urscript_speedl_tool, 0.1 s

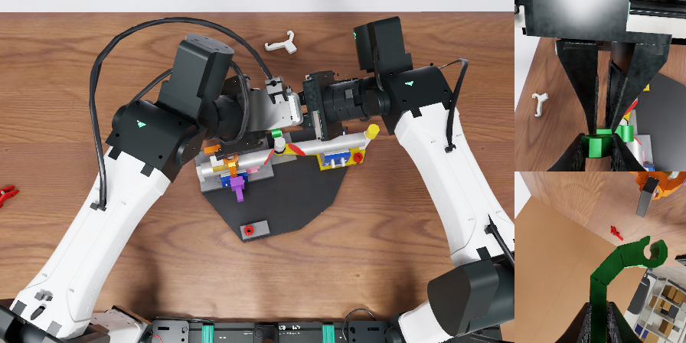R 40 630 314, -84 53 9, 20 45 -87, 12. L 20 598 299, 62 68 39, 19 35 -92, 17. Camera 908, 0 95 32, 100 0 0

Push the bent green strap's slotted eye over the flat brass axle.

speedl(in_tool([0.000, 0.000, 0.000, 0.00, 0.00, 0.00]), a=5) # right
rq_move(255) # right
speedl(in_tool([-0.012, -0.002, 0.013, 0.04, 0.00, 0.01]), a=5) # left
rq_move(255) # left
